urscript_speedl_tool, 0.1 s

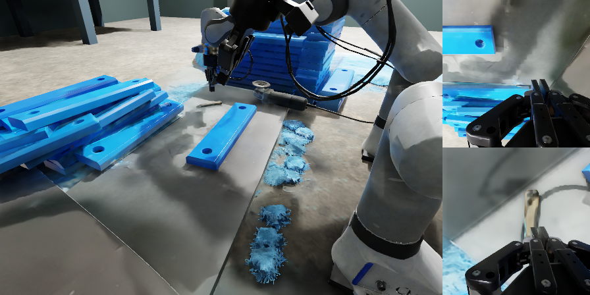R -45 415 1192, 1 100 0, 40 0 -92, 6. L 4 152 508, -37 91 18, -39 2 -92, 6. Camera 501, 0 54 84, 100 0 0

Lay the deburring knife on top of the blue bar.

speedl(in_tool([0.000, -0.001, 0.009, 0.00, 0.00, 0.00]), a=5) # right
rq_move(227) # right
speedl(in_tool([0.000, 0.000, 0.000, 0.00, 0.00, 0.00]), a=5) # left
rq_move(122) # left
